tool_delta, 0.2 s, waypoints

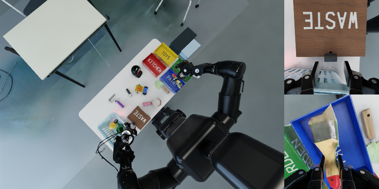R 332 932 238, -1 100 -1, -93 -1 -36, 26. L -84 880 -192, 18 97 18, 73 0 -69, 47. Camera 1047, 0 100 10, 100 0 0

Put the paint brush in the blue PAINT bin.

R500486523500500503474 L500500500500500500501
